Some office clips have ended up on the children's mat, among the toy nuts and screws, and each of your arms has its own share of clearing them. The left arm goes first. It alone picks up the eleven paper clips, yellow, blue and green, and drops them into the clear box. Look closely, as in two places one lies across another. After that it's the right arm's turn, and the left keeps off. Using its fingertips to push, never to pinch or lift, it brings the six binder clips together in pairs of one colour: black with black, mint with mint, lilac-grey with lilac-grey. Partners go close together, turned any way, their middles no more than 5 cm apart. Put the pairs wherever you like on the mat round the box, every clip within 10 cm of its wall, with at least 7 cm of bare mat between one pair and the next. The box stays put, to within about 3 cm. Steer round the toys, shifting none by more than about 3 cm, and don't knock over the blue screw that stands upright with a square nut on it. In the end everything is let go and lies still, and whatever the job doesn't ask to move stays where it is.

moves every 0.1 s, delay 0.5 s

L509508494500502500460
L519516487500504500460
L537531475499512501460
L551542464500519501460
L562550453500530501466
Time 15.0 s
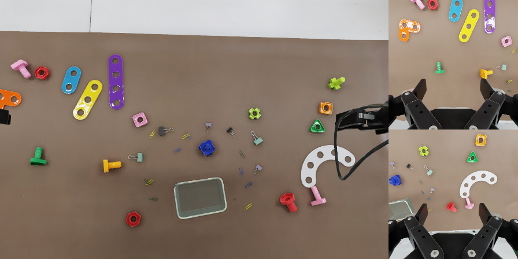C581 R590637272499600498600501492088e601581154 L392636276498600507600502499087e398582151

L565554445500537502478
L565555440500544502493
L564556440500548501500
L563556441500551501500
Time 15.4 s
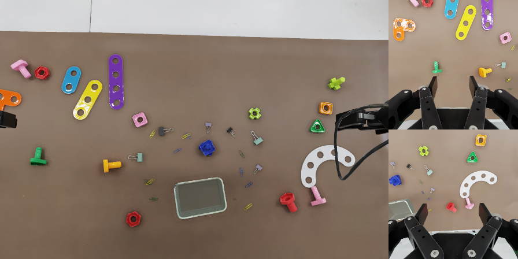C581 R590637272499600498600501492088e601581154 L400643273498600505600502492044e399582149

L562556443500553500500
L563556445499553499500
L564556446499552499500
L564556447499549498500
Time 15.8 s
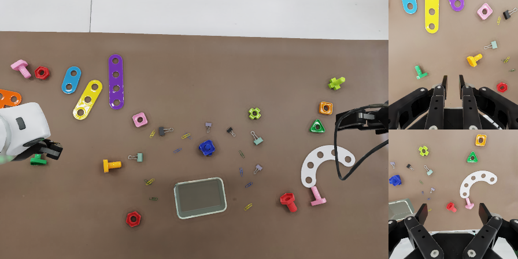C581 R590637272499600498600501492088e601581154 L421660260498600503588503453022e400581141

L564557448499547497500
L563558450499541497500
L562560453499537497500
L551560462499526498500
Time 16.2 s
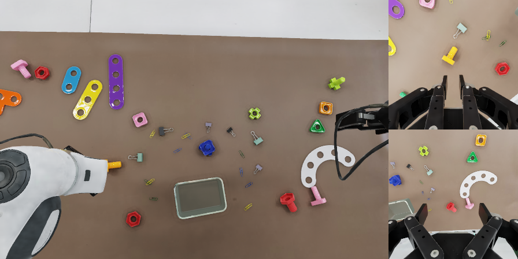C581 R590637272499600498600501492088e601581154 L440678245497600501552502415022e400581136

L542560471498517498500
L526552484498509498500
L514544493499505498500
L507528499499503498500
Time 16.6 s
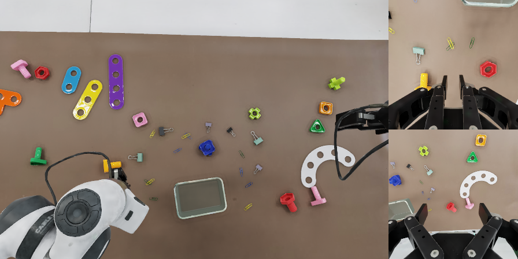C581 R590637272499600498600501492088e601581154 L459694231498600501511501401022e402581138

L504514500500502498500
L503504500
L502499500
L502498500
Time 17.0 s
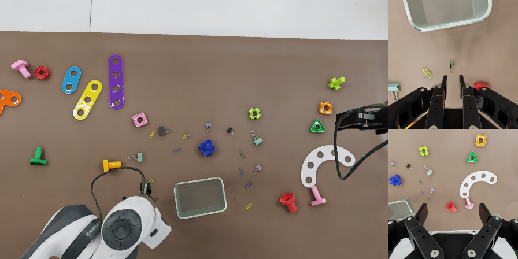C581 R590637272499600498600501492088e601581154 L468711223498600500497500400022e406581143

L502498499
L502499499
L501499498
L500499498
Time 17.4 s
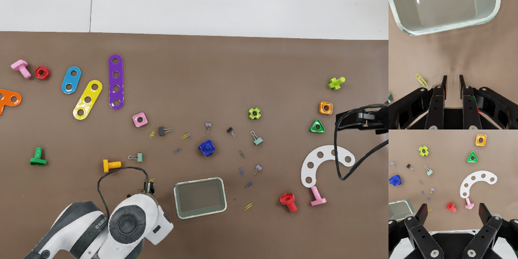C581 R590637272499600498600501492088e601581154 L469715224499600500497500400022e409582147

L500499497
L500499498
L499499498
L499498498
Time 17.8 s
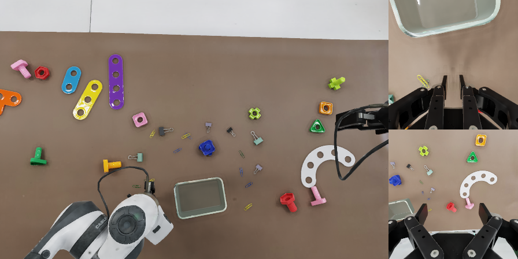C581 R590637272499600498600501492088e601581154 L469714224500600500496500400022e409582147

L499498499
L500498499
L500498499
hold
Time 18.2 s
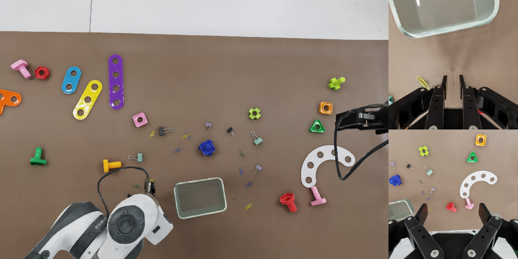C581 R590637272499600498600501492088e601581154 L469715224500600500496500400022e409582147

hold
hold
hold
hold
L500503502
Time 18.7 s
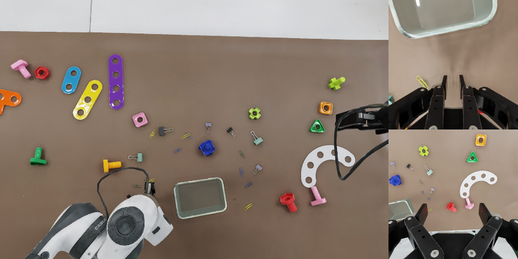C581 R590637272499600498600501492088e601581154 L469714223500600500495500400022e408582147

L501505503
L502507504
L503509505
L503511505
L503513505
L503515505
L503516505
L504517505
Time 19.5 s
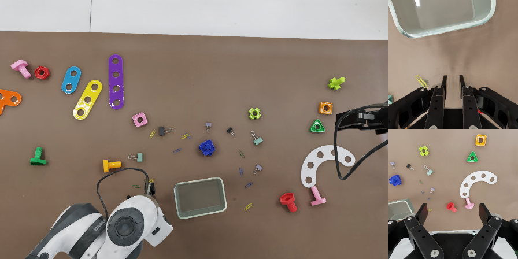C581 R590637272499600498600501492088e601581154 L469714223500600501495501400022e408582146

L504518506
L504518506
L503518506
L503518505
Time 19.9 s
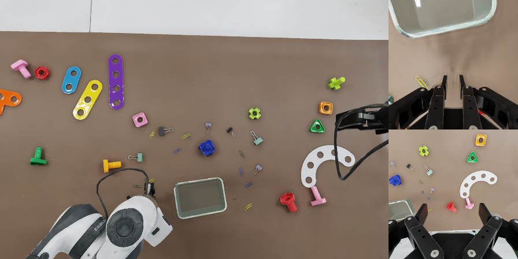C581 R590637272499600498600501492088e601581154 L469715223501600501495501400022e408582147

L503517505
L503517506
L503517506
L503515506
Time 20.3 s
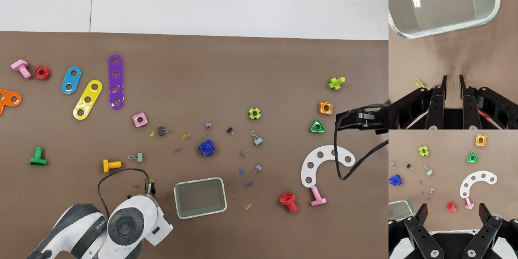C581 R590637272499600498600501492088e601581154 L470718223501600501495501400022e409582148

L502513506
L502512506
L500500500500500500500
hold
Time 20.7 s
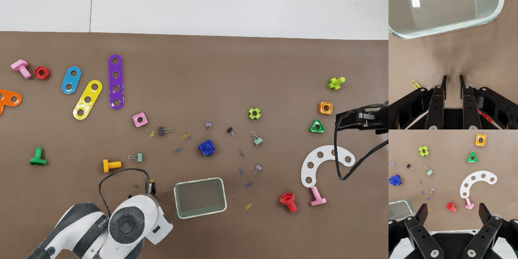C581 R590637272499600498600501492088e601581154 L470720223501600501495501400022e410582150

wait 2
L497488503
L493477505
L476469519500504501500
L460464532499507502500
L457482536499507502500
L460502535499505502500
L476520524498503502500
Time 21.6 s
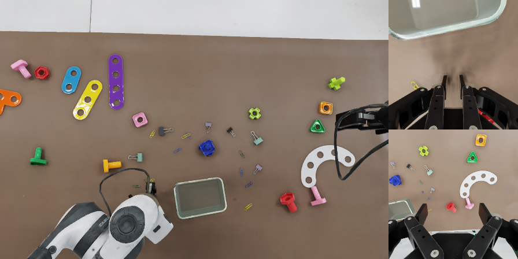C581 R590637272499600498600501492088e601581154 L470719223502600501496501400022e409582149

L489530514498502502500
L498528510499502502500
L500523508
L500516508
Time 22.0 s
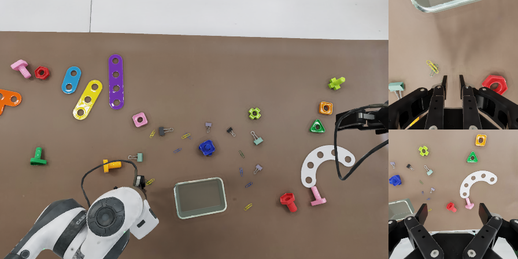C581 R590637272499600498600501492088e601581154 L459711231502600501490502401022e406582146

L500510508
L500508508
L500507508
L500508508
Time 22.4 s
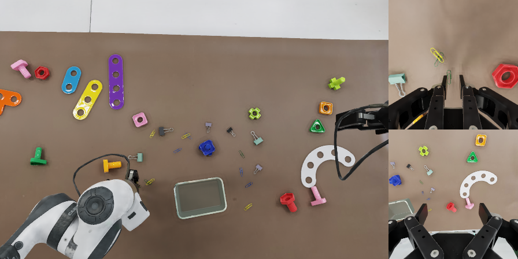C581 R590637272499600498600501492088e601581154 L456716233502600500489500401022e406582149

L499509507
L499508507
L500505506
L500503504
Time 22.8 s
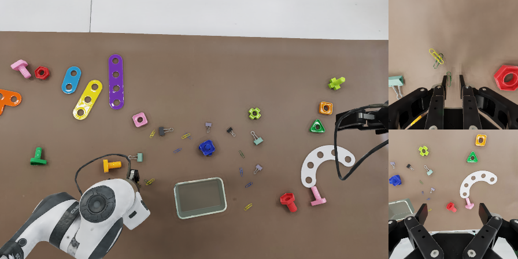C581 R590637272499600498600501492088e601581154 L456717233502600500489500401022e407582150

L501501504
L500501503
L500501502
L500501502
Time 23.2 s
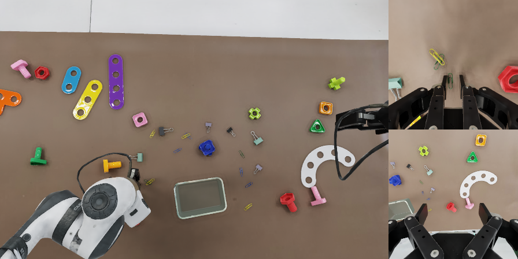C581 R590637272499600498600501492088e601581154 L456720234501600500489500401022e408583152

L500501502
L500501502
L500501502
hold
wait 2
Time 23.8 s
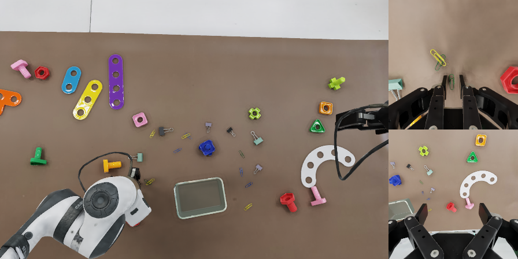C581 R590637272499600498600501492088e601581154 L456720234501600500488500401022e409583153

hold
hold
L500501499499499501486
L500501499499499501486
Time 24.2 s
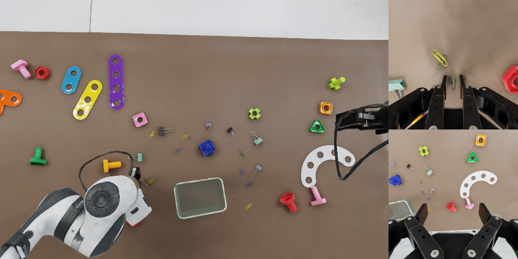C581 R590637272499600498600501492088e601581154 L456720235500600500487500401022e409583154

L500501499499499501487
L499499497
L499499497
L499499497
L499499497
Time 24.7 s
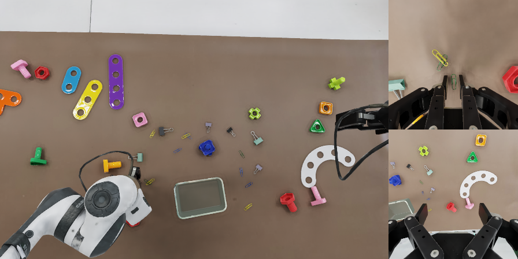C581 R590637272499600498600501492088e601581154 L456720235500600500487500401008e409583154

L499499497
L499499497
L499499498
L500499498
L500499499
hold
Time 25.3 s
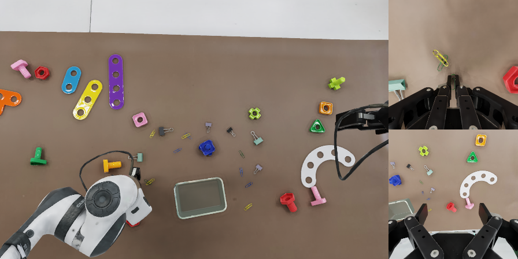C581 R590637272499600498600501492088e601581154 L456720235500600500488500401008e409583154

L500499500500500499492
L500499500501500499492
L500499500501500499493
L500499500501500499494
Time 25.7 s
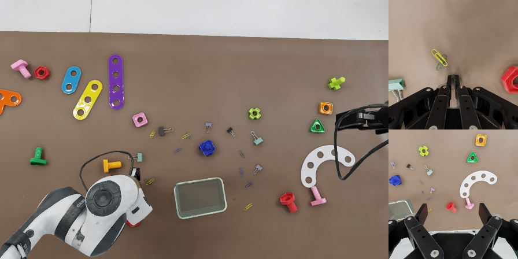C581 R590637272499600498600501492088e601581154 L456720235500600499488499401008e409583154

L500499500501500499494
L500499500501500499494
hold
L500486500
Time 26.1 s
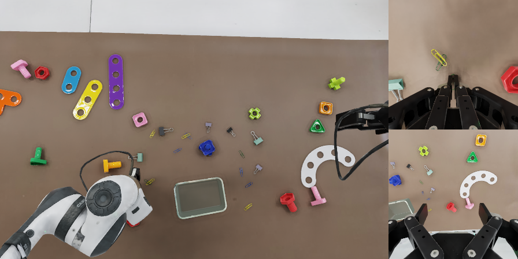C581 R590637272499600498600501492088e601581154 L456720235499600499488499401006e409583153

L501474500
L510454498
L518435495
L537428491
L553428486
L569443482
L579459480
L584483480497499499494
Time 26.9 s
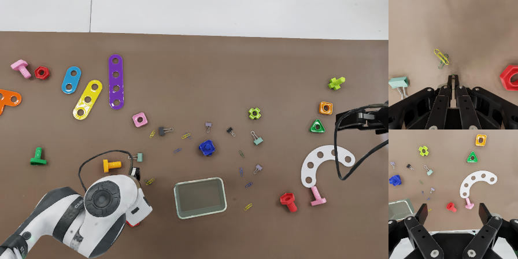C581 R590637272499600498600501492088e601581154 L457714235499600500488500401006e408582150

L585501482496499499494
L576527488496499500494
L566545492495499500494
L546552499497500500494
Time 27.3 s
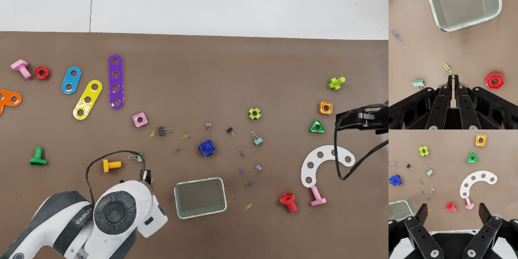C581 R590637272499600498600501492088e601581154 L473695232499600503488503401006e407582145

L530552504
L516535505
L510517505
L507502504
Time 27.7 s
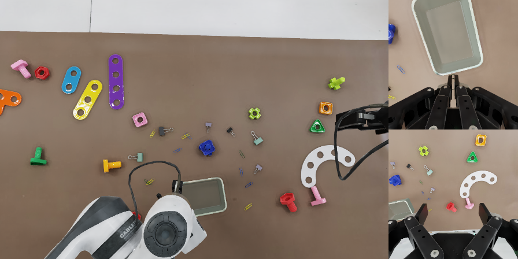C581 R590637272499600498600501492088e601581154 L495697226500600502488502401006e413583150

L506495504
L505495504
L504496503
L503497501
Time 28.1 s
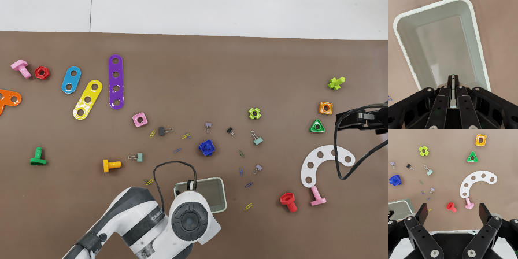C581 R590637272499600498600501492088e601581154 L500711225501600499488499401006e420586159

L502499500
hold
hold
L498501501
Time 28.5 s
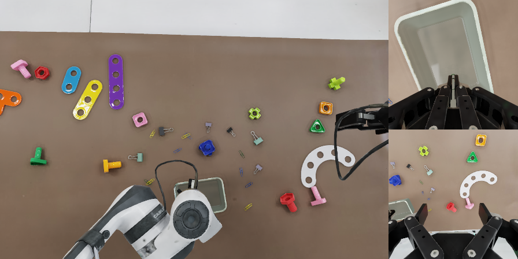C581 R590637272499600498600501492088e601581154 L502710227501600500488500401006e421587160

L498501501
hold
hold
hold
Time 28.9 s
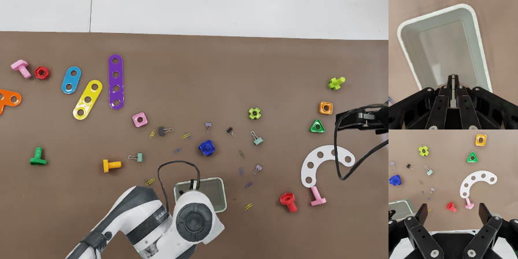C581 R590637272499600498600501492088e601581154 L502710226501600501488501401006e421587160

hold
L501501500499500500516
L501501500500500500516
L501500501500500500516
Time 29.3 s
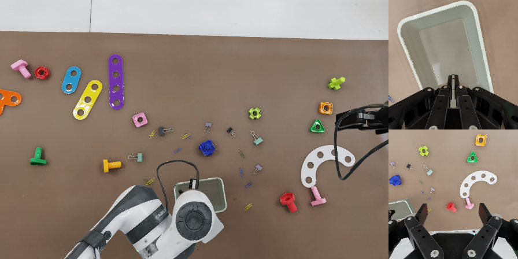C581 R590637272499600498600501492088e601581154 L502710226500600500488500401006e421587160

L501500501500500500505
hold
hold
hold
hold
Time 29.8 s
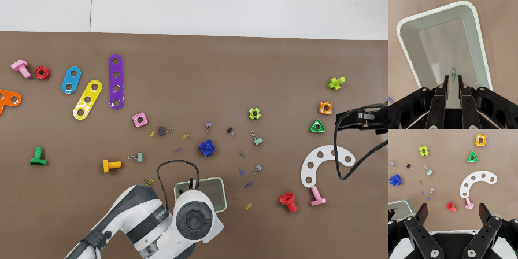C581 R590637272499600498600501492088e601581154 L502710226500600500488500401022e421587160

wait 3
L499488501500499500500
L499477502500498500500
L497459516500491500500
L494444529500485500500
L489451552500477499500
L486466570500472499500
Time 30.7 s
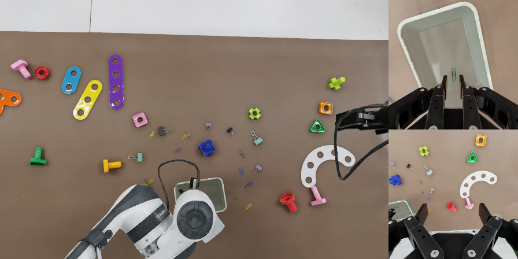C581 R590637272499600498600501492088e601581154 L502709227500600500488500401022e421587160

L484494580500469499500
L487519584499467499500
L492541583498469499500
L496552581498472499500
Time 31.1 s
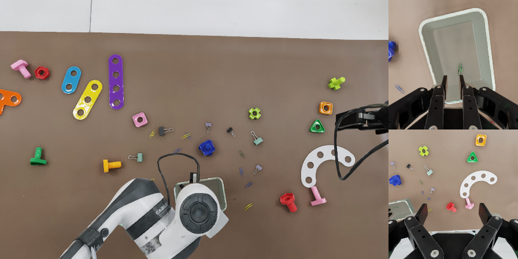C581 R590637272499600498600501492088e601581154 L502699234499600500500500400022e421587162

L500555568499480499500
L503554555500487499500
L506545535501493498500
L507534519501496498500
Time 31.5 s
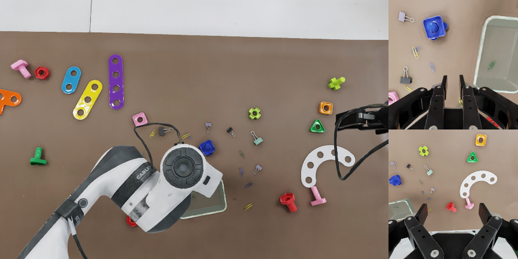C581 R590637272499600498600501492088e601581154 L495697258499600501532501405022e422592170

L507518510501498498500
L505504505
L504496504
L503496503
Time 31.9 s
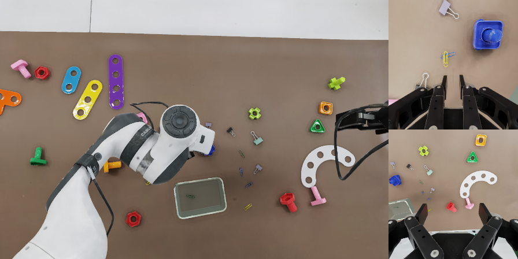C581 R590637272499600498600501492088e601581154 L493715274498600499547500412022e428602184

L503497502
L503497502
L502499502
L502501501
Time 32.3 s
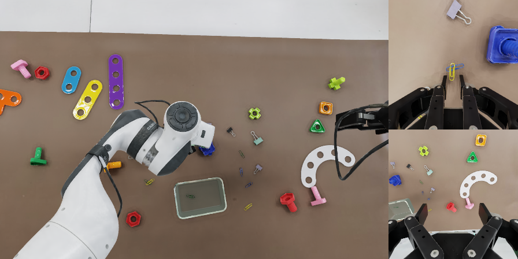C581 R590637272499600498600501492088e601581154 L494720276498600498548500412022e430606188

L501502500
L501504499
L500505499
L500506499
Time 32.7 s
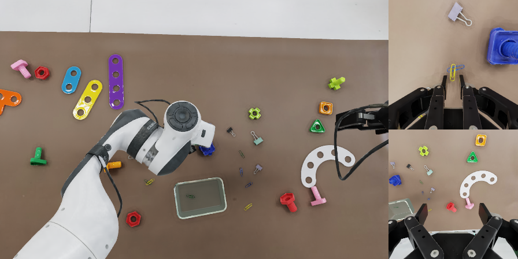C581 R590637272499600498600501492088e601581154 L494719277498600499549500413022e430606188

L500506499
L500505499
L500504499
L500503499
L500503498
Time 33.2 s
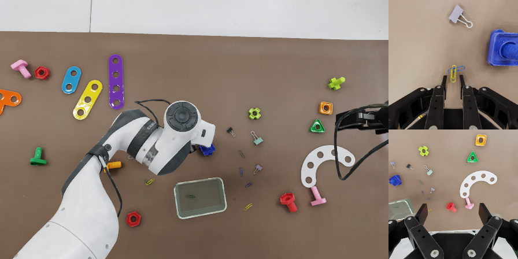C581 R590637272499600498600501492088e601581154 L494720277499600499549500413022e430606188

L500503498
L499503498
L499503498
L499503497
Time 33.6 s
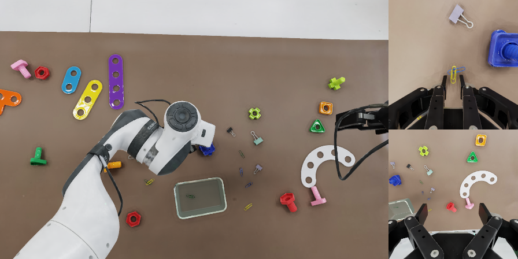C581 R590637272499600498600501492088e601581154 L494720277499600500549500413022e430606189

L499503497
L499503497
L499503497500500500486
L499503497500500500486
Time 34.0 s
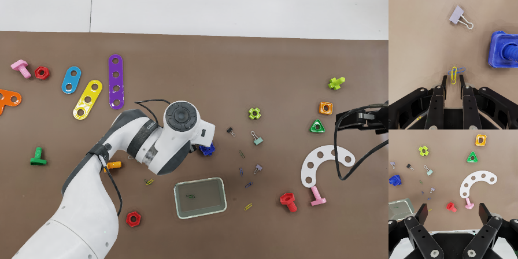C581 R590637272499600498600501492088e601581154 L495720277500600500549500413022e430606189

L499503497500500500487
L498500496
L498500496
L498500496
